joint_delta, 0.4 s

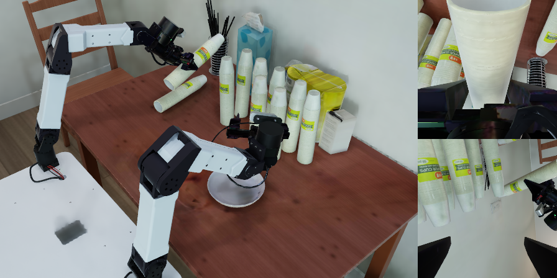R joints -4 101 62 32 -57 3, 463 -176 262, 56 82 -5, -81 56 17, 85. L joints -13 110 102 -35 -4 -18, 528 208 231, 72 -7 -69, -7 98 -18, 48. Camera -237 -854 988, 48 60 -64, 78 -62 0

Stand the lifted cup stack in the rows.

R519443545290505475501 L446400380623518495480
